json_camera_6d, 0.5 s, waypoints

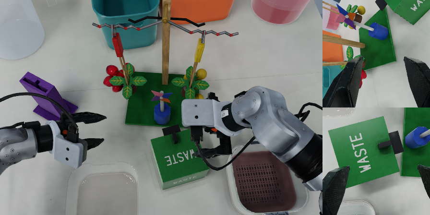R 71 52 580, -51 33 79, -1 -93 38, 81. L -128 46 593, 78 -10 62, -18 91 37, 48. Camera 682, 0 -45 -89
{"right": {"position": [0.071, 0.052, 0.580], "rotation": [-0.860, -0.187, -0.476, -0.008, -0.925, 0.379], "gripper": 0.081}, "left": {"position": [-0.128, 0.046, 0.593], "rotation": [0.606, 0.397, -0.690, -0.180, 0.912, 0.368], "gripper": 0.048}}

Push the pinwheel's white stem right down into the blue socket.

{"right": {"position": [0.110, 0.041, 0.562], "rotation": [-0.800, -0.301, -0.518, 0.101, -0.920, 0.378], "gripper": 0.080}, "left": {"position": [-0.128, 0.046, 0.593], "rotation": [0.605, 0.397, -0.690, -0.180, 0.912, 0.368], "gripper": 0.050}}
